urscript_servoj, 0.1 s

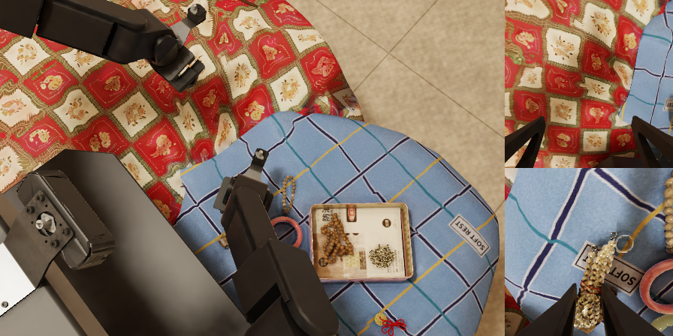R joints -36 -1 92 -53 -70 -28 46, 331 68 50, 0 16 -99, 50 -85 -13, 25. L joints 47 -54 -86 95 93 46 -37, 387 327 208, 19 2 -98, 12 -99 1, 89. Camera 137 -203 1285, 21 25 -95, 77 -64 0
servoj([-0.6252, -0.0162, 1.6113, -0.9334, -1.2289, -0.4835, 0.8044]) # right
rq_move(191) # right
servoj([0.8230, -0.9453, -1.4969, 1.6656, 1.6238, 0.8072, -0.6481]) # left
rq_move(29) # left

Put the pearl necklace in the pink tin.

servoj([-0.6924, 0.0938, 1.5677, -1.1271, -1.2256, -0.5913, 0.8250]) # right
rq_move(255) # right
rq_move(26) # left
